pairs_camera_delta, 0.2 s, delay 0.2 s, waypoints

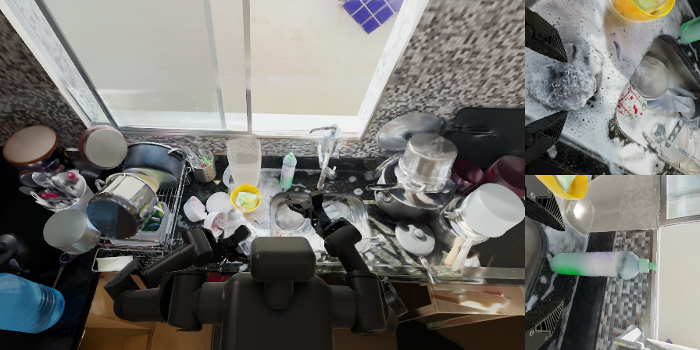R 154 57 1343, -32 -57 75, 94 -28 19, 95. L -64 322 1316, 42 16 89, 59 70 -41, 76. Camera 1413, 2 -53 -85

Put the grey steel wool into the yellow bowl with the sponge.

R: position x=+0 y=+0 z=+1 rotation rx=+0.0 ry=+0.0 rz=+0.1 grip=-1 | L: position x=+0 y=+3 z=+0 rotation rx=-0.3 ry=+0.0 rz=+0.1 grip=-14
